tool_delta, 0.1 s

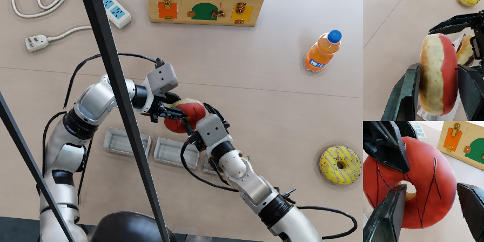R 34 780 255, -48 26 84, 84 -12 52, 52. L -1 759 261, 79 61 -1, 26 -34 -90, 36. Camera 917, 0 96 29, 100 0 0

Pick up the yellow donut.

R500499487500500500501 L500500500500500500464
